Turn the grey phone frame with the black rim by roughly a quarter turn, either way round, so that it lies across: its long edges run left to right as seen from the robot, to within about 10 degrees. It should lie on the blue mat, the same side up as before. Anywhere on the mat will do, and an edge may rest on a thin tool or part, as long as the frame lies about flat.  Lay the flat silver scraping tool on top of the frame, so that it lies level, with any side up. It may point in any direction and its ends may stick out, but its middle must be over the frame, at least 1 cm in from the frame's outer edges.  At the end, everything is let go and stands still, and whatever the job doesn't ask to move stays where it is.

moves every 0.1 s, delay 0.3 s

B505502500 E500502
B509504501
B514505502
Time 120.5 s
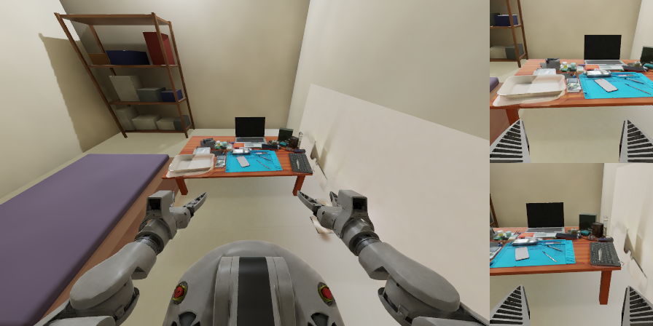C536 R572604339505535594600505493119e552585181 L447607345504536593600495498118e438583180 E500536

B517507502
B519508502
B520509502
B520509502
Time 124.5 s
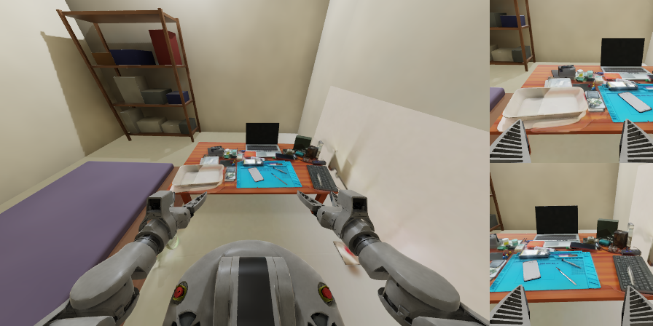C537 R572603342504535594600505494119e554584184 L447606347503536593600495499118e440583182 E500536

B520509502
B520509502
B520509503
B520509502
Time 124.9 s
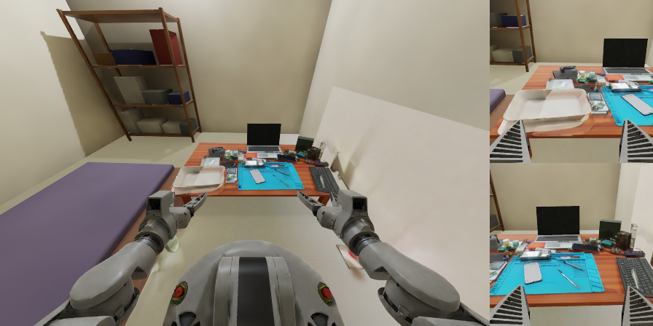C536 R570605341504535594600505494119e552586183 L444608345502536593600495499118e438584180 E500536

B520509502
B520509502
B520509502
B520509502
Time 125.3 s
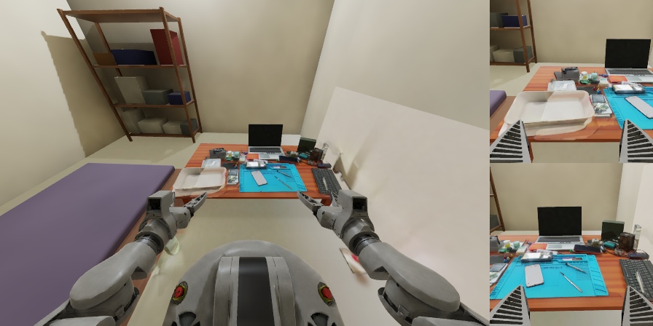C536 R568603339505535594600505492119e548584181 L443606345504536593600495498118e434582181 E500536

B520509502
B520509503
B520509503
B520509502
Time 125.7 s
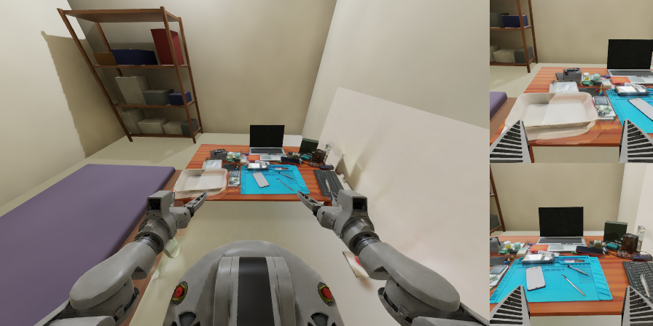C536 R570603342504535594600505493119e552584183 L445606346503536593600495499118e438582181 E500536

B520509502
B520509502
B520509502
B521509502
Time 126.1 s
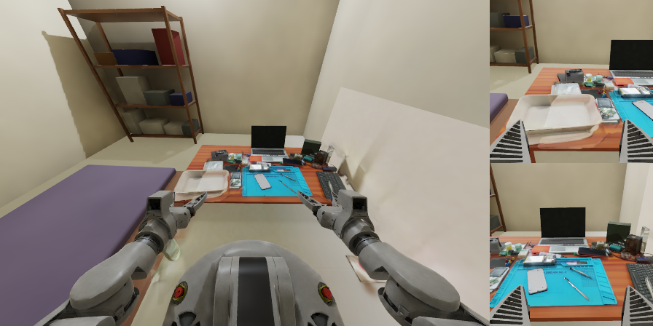C536 R570605343505535594600505493119e550586184 L444608348503536593600495498118e436585183 E500536

B521509502
B521509502
B520509502
B520509502
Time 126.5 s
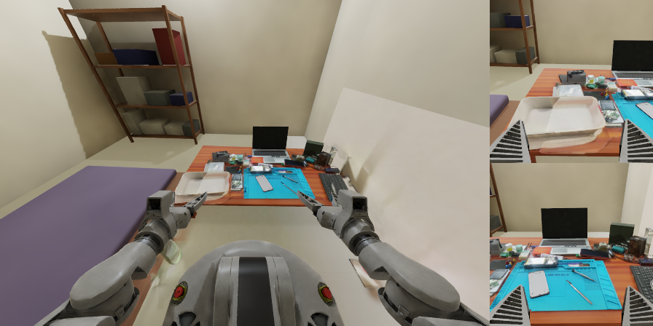C536 R571605340504535594600505493119e552586182 L445608345503536593600495499118e438584180 E500536

B520509502
B520509503
B520509503
B520509502
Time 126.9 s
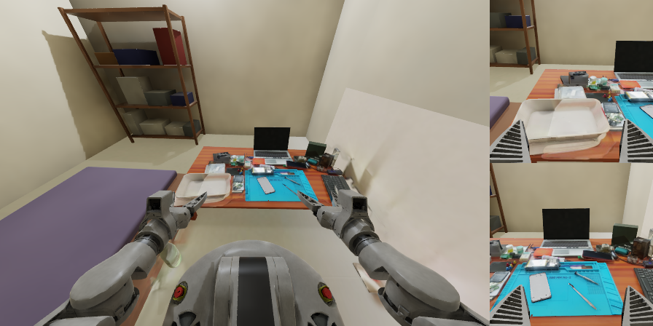C536 R567604344505535594600505493119e548585186 L442607349503536593600495498118e434583185 E500536

B520509502
B520509502
B520509502
B520509502
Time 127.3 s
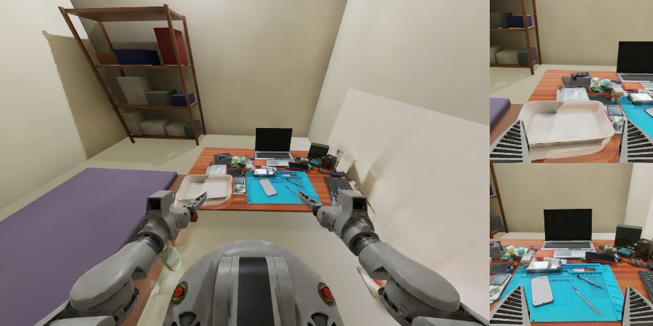C536 R571604345505535594600505493119e551585187 L445608350503536593600495499118e438584185 E500536

B520509502
B521509502
B521509502
B521509502
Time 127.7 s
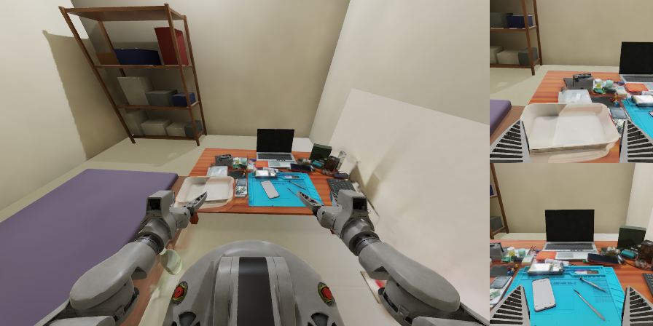C536 R570602344504535594600505494119e552583185 L445605348503536593600495499118e438581183 E500536

B520509502
B520509502
B520509502
B520509503
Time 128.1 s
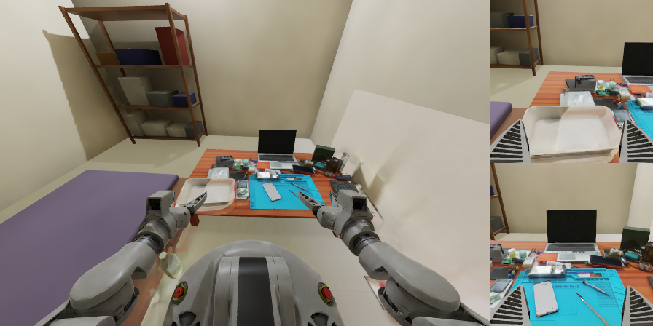C536 R571603343505535594600505493119e551584184 L446606348504536593600495498118e437582183 E500536

B520509502
B520509502
B520509502
B520509502
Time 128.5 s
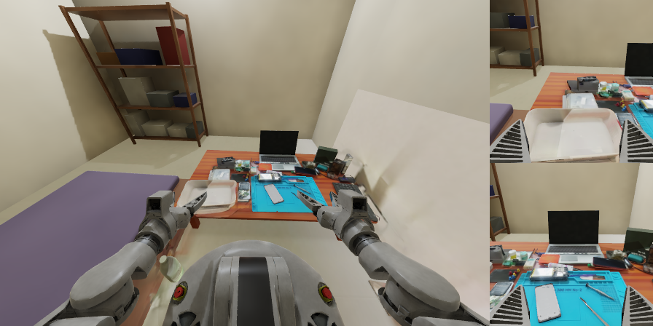C536 R567604342505535594600505493119e547585183 L441607347504536593600495498118e433583182 E500536

B520509502
B520509503
B520509503
B521509502
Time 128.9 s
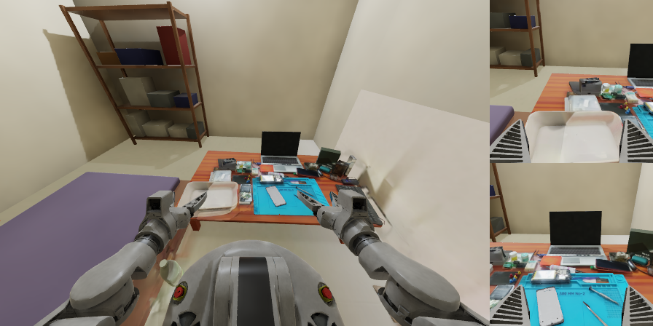C536 R575603340504535594600505493119e556584181 L449606344503536593600495499118e442582179 E500536

B521509502
B521509502
B520509502
B520509502
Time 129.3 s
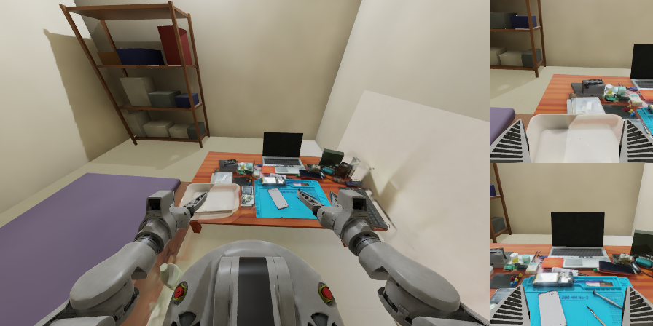C536 R574604341505535594600505493119e554585182 L449607346504536593600495498118e441583181 E500536

B520509502
B520509502
B516507502
B511506501
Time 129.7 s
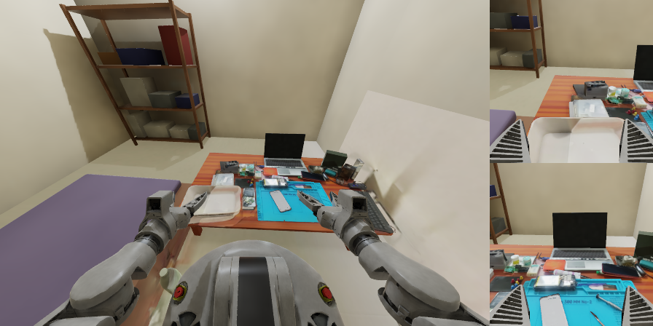C536 R572604347505535594600505493119e552585188 L447607352503536593600495498118e439583187 E500536

B507504501
hold
hold
hold
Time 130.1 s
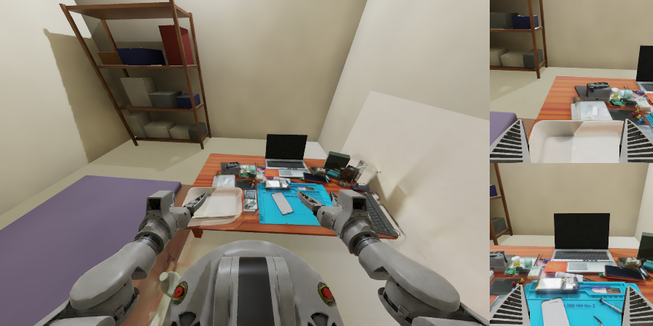C536 R569606342504535594600505494119e551587184 L444609346502536593600495499118e437585181 E500536

hold
R510510506493499499500
R519521512487497498500
R514511514491497499500
R511510517490497499493
R514520518489495498493
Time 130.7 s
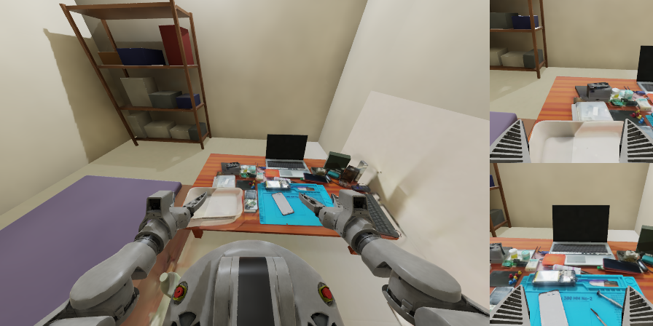C537 R572610342505542590600503493119e550592189 L443608347504536593600495498118e435585182 E500536

R510508516492497498500
R503500508495499499500e573499526
R507510509488499498495e600490547
R514522513481497497495e616478568
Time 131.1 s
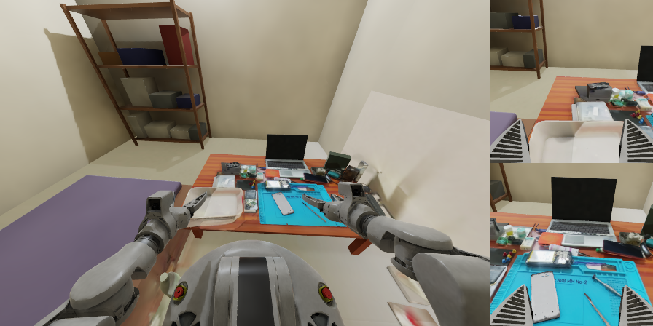C537 R577616347502555584600501498112e562605212 L443608347504536593600495498118e435585182 E500536

R519530517475496495494e617469588
R525533520470496494500e631443595
R528535523467496492493e636417603
R533538524464497490495e624401611
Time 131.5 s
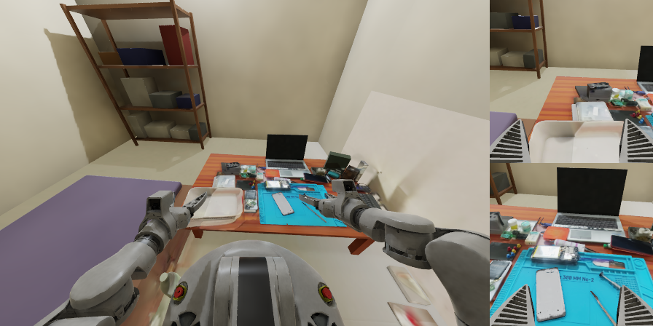C537 R574620351498560580600502501106e579605221 L443608347504536593600495498118e435585182 E500536

R543540524462501487500e600395618
R555537527464504485500e566401617
R571515528477509485500e542420581
R557507533481509487500e518435575
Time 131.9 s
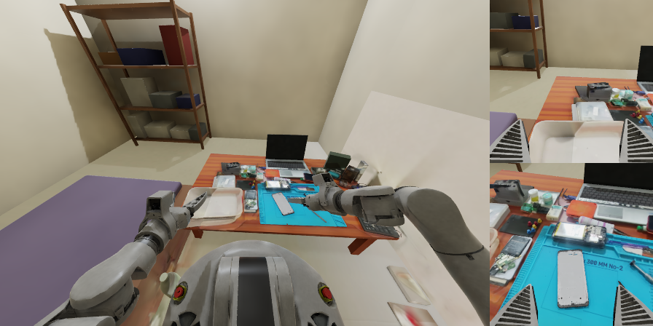C537 R562632356485577562598505517098e604594242 L443608347504536593600495498118e435585182 E500536

R530504538484505491500e495451576
R508495535491502496500e489467558
R494495536492499497500e476476558
R482498532491498498500
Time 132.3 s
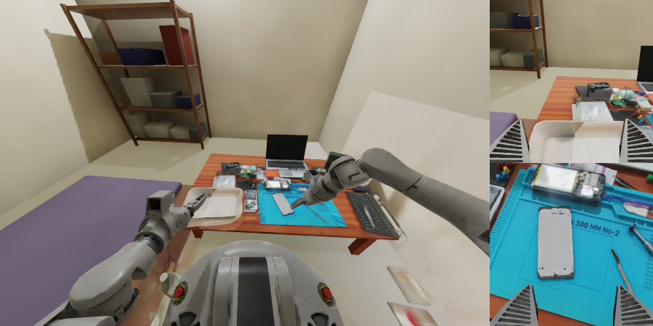C537 R571646359497594533599498515098e616573270 L443608347504536593600495498118e435585182 E500536

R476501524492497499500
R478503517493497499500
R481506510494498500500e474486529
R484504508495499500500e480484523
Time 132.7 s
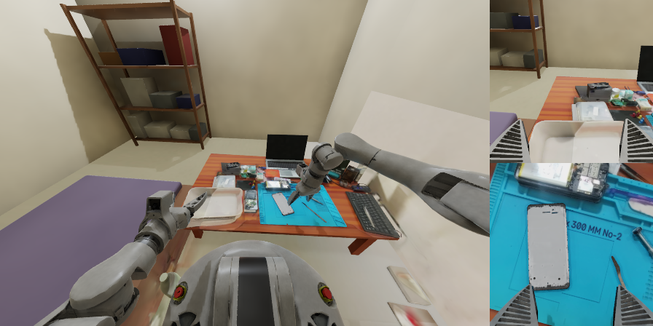C537 R569650369501598517599496516098e608566291 L443608347504536593600495498118e435585182 E500536

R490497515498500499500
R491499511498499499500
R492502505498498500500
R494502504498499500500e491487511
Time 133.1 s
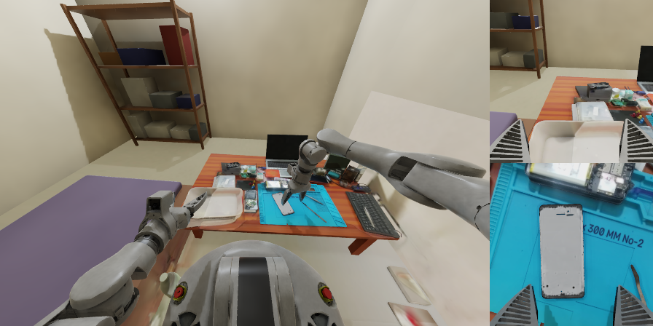C537 R563654372502600508598497519098e597563302 L443608347504536593600495498118e435585182 E500536

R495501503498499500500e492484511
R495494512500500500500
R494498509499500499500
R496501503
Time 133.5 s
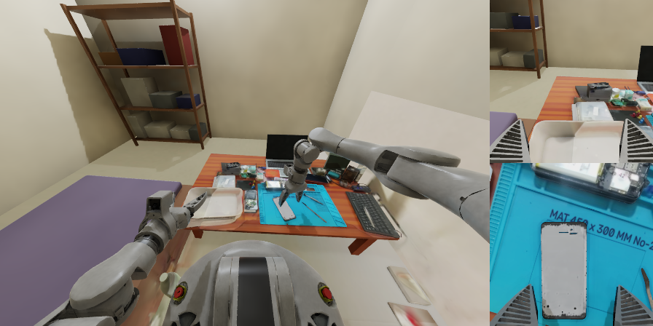C537 R560656373502600503598498521098e591561306 L443608347504536593600495498118e435585182 E500536

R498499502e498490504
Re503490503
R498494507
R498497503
